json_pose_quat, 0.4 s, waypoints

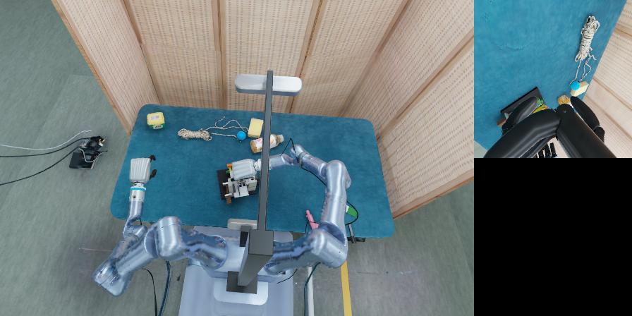R 359 34 139, -25 -8 -96, -27 96 0, 23, tips -30 99 109, -51 118 133, -53 87 95, -55 85 65, -70 83 53. L 352 422 218, 54 -47 -70, 81 8 57, 40, tips 23 97 120, 45 125 140, 38 76 82, 48 74 63, 62 70 51. Camera -155 32 1297, 47 2 -88, 8 -100 2
{"right": {"position": [0.359, 0.034, 0.139], "rotation": [0.131, 0.137, -0.982, 0.020], "gripper": 0.023, "thumb": [-0.030, 0.099, 0.109], "index": [-0.051, 0.118, 0.133], "middle": [-0.053, 0.087, 0.095], "ring": [-0.055, 0.085, 0.065], "little": [-0.070, 0.083, 0.053]}, "left": {"position": [0.352, 0.422, 0.218], "rotation": [0.384, 0.678, 0.626, 0.043], "gripper": 0.040, "thumb": [0.023, 0.097, 0.120], "index": [0.045, 0.125, 0.140], "middle": [0.038, 0.076, 0.082], "ring": [0.048, 0.074, 0.063], "little": [0.062, 0.070, 0.051]}}

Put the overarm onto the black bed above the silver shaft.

{"right": {"position": [0.359, 0.032, 0.145], "rotation": [0.131, 0.138, -0.982, 0.022], "gripper": 0.030, "thumb": [-0.029, 0.100, 0.107]}, "left": {"position": [0.352, 0.421, 0.219], "gripper": 0.044, "thumb": [0.023, 0.098, 0.119], "index": [0.045, 0.125, 0.139]}}
